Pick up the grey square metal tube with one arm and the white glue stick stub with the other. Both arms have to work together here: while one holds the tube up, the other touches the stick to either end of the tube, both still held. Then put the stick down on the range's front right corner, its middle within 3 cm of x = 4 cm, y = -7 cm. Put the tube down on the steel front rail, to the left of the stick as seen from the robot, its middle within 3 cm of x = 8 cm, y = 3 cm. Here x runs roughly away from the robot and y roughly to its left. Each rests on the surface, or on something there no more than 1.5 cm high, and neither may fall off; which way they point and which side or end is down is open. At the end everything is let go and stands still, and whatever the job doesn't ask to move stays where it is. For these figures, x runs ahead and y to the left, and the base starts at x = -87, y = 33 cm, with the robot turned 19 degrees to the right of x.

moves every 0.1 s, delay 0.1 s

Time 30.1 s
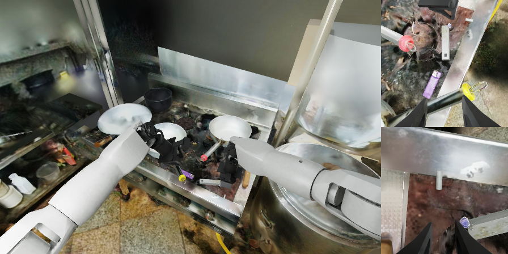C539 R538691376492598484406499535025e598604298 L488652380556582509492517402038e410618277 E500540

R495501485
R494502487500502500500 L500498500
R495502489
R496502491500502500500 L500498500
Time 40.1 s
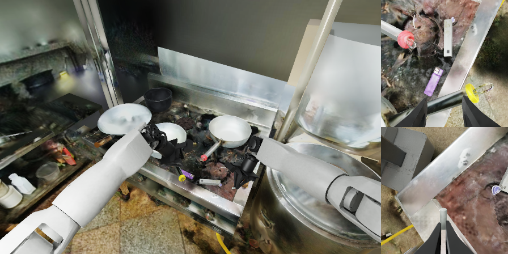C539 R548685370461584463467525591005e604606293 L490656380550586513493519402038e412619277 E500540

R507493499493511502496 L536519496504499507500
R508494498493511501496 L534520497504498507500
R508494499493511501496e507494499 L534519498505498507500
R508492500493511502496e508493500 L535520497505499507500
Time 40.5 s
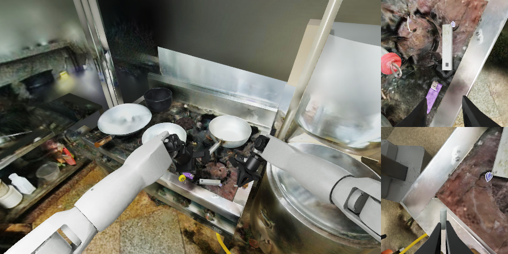C539 R550684370453580463482532593005e606606292 L503665379540590520493524403038e420622279 E500540

R507492501496506501496 L524512497503500504500
R506490503496507501496 L522512499502499504500
R505489503495509502496 L523515502504497506500
R505490502494511502496 L527521501505498508500
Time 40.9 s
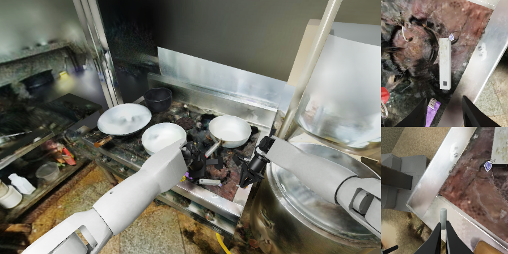C539 R552683370448577463493539592005e608606292 L512672379532591525493528404038e427624280 E500540

R506494500496507501496 L526512496502500504500
R506496498496506501496 L521511499501500502500
R504494499496506502496e507494499 L513511505502499502500
R503492501496506502496e507493500 L508516506502499503500
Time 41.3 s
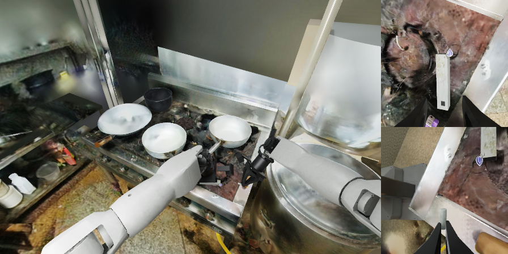C539 R554682371444575465502543590005e610606291 L521678377528592527491530405038e434626281 E500540

R505492501497505501496 L510514501
R502490503498504501496 L512509501501500501500
R502491502498503501496 L510506500
R501492501498502501496 L506506501
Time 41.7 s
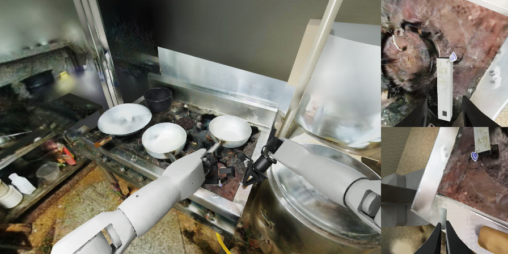C539 R555682371441574467510547588005e612605290 L523684380524593529492532406038e439627282 E500540

R500492501498502502496 L504506502
R500492501499502502496 L503506503
R501493500499502502496 L504506502
R502494500498502501496 L505506501
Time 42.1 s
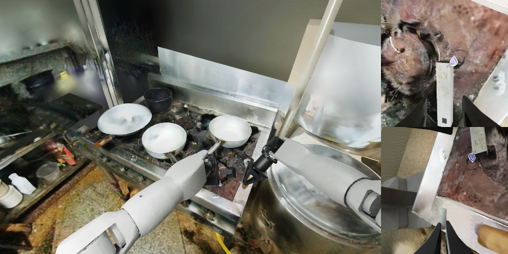C539 R556681371439573468513548587005e613605290 L524686381523593530492532406038e441627282 E500540

R501494499e504492502 L504503501
R499493500e503492503 L503501500
R500492501 L502500499
R500490503 L502500499
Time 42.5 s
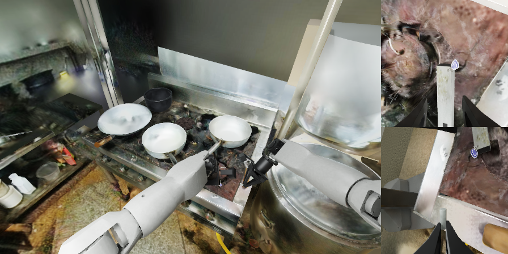C539 R556682370439572468514550585005e613605290 L524688381523593530492532406038e442627282 E500540

R500491503 L502500499
R500495501 L502500499
R499496500
R499497499
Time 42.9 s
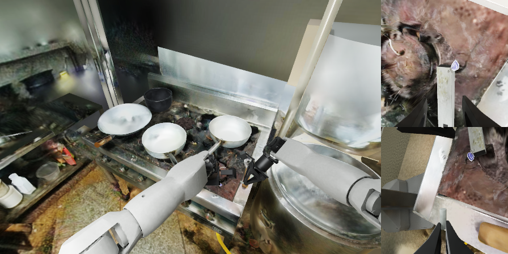C539 R556681371439572469514549586005e614604290 L525688381523592530492533406038e442627282 E500540

R499498500
R499498500
R499497500
R500497500
hold
L500498500
hold
hold
L500498500
hold
L500498500
L500498500
L500498500
L500498500
L500498500
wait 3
L504507503500499500500
L508516505
L509516503500499500500
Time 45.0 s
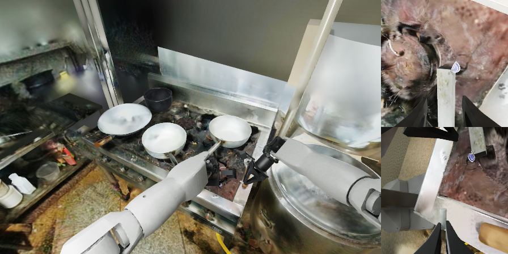C539 R556680371438572468514549586005e614604290 L525690382523592531492533406038e443627282 E500540

L508510500
L503503500500499500462
L501499502500499500462
L499498502500500500475
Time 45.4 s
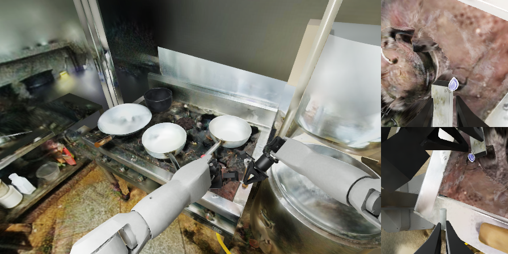C539 R556680371438572468514549586005e614604290 L528694382523592530493533406025e447628282 E500540

L498499500500500501494
L498500499
L498500499
L498500499
R499499499 L496487493499501499500
R497499497 L493474488500502497500
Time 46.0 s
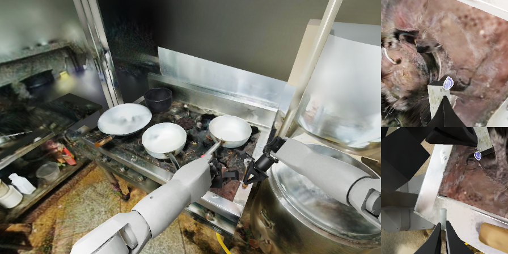C539 R556680371438572468514549586005e614604290 L528693382523592531493533406000e447628281 E500540

R490499492 L494471484503505493500
R484498486 L493475483505507489500
R480500481 L495483479505509487500
R481500480 L496490479504509488500
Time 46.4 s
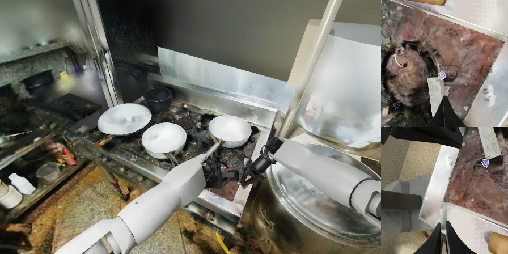C539 R551680368438572468513549586005e616604289 L528684376536588531489537408000e437630277 E500540

R487500485 L498493484503507491500
R490499489 L500490489503505492500
R491499491 L501487492504505492500
R492500492 L501487493504504493500
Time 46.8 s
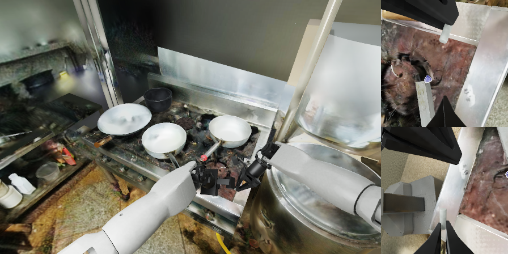C539 R545680363438572468513550586005e618606286 L528682369549582530484542411000e430633271 E500540

R493500492 L498492494502503495500
R494500493500501499496 L499493495502503495500
R496499495 L500491498502502496500
R496498496 L500490499502501496500
